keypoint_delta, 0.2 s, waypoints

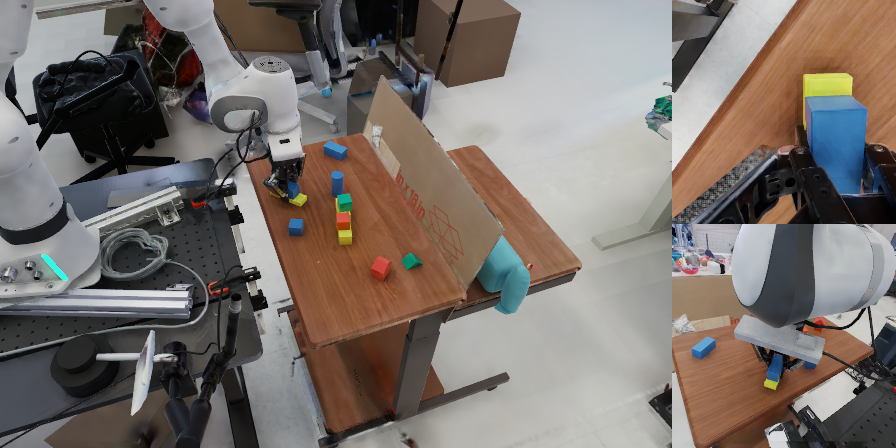R -121 816 860, 2 100 1, 52 -1 85, 30. Camera 837, 0 73 68, 100 1 0

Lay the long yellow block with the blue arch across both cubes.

R495485497511500525480501474
